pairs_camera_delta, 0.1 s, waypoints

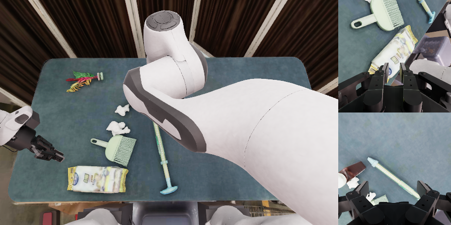R -18 -63 683, -2 37 93, 79 57 -21, 85. L -394 153 678, 52 59 62, 57 30 -77, 21. Camera 850, 0 -38 -93

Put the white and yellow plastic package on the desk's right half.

R: position x=-47 y=-19 z=+31 rotation rx=-0.2 ry=-3.5 rz=-10.5 | L: position x=-22 y=+22 z=+22 rotation rx=-7.7 ry=+1.8 rz=-10.5 grip=+1
